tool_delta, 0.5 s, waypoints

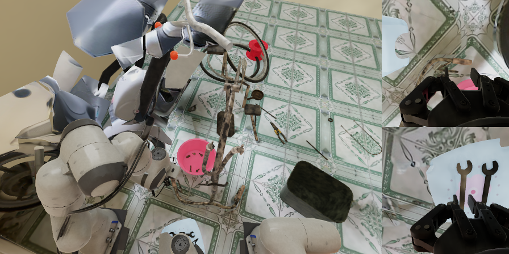R -19 1198 34, 1 100 0, -2 0 100, 26. L -124 1137 371, 0 100 0, -40 0 92, 48. Camera 1395, 2 84 54, 100 -2 0

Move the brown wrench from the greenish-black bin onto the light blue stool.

R504502521500500500474 L500500500500500500499
